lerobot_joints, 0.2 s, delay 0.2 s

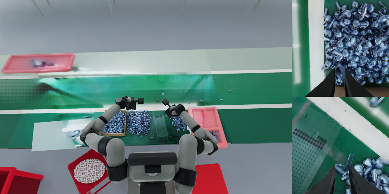R joints -14 40 -27 -114 26 69 -13, 467 -160 71, 33 24 -91, 61 -79 1, 18. L joints -37 42 -44 -102 -12 36 -70, 487 110 130, 1 -32 -95, -100 0 -1, 12. Camera -118 13 1260, 53 0 -85, -3 -100 -2
{"right_j1.pos": -14.4, "right_j2.pos": 40.4, "right_j3.pos": -26.7, "right_j4.pos": -114.1, "right_j5.pos": 25.8, "right_j6.pos": 69.2, "right_j7.pos": -13.5, "right_grip.pos": 20, "left_j1.pos": -36.8, "left_j2.pos": 41.7, "left_j3.pos": -44.2, "left_j4.pos": -102.3, "left_j5.pos": -11.6, "left_j6.pos": 35.6, "left_j7.pos": -70.2, "left_grip.pos": 13}

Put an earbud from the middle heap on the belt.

{"right_j1.pos": -18.9, "right_j2.pos": 31.2, "right_j3.pos": -29.0, "right_j4.pos": -104.1, "right_j5.pos": 21.5, "right_j6.pos": 65.5, "right_j7.pos": -15.1, "right_grip.pos": 15, "left_j1.pos": -34.6, "left_j2.pos": 36.6, "left_j3.pos": -39.9, "left_j4.pos": -98.1, "left_j5.pos": -9.3, "left_j6.pos": 42.9, "left_j7.pos": -65.4, "left_grip.pos": 7}
